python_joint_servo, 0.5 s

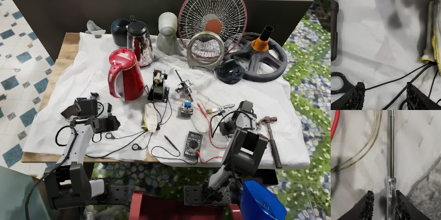R joints -25 99 60 -41 -12 -43, 312 -341 24, 23 12 -97, 30 -95 -4, 24. L joints 7 77 50 -40 21 -5, 301 205 100, 40 -32 -86, 4 -93 37, 44. Camera -101 -21 968, 49 -2 -87, 0 -100 2
right.servo_j([-0.443, 1.736, 1.041, -0.709, -0.209, -0.742])
right.gripper.move(0.024)
left.servo_j([0.126, 1.342, 0.878, -0.704, 0.373, -0.087])
left.gripper.move(0.044)

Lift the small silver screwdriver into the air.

right.servo_j([-0.423, 1.772, 1.039, -0.673, -0.160, -0.726])
left.servo_j([0.111, 1.307, 0.909, -0.752, 0.427, -0.093])
left.gripper.move(0.045)
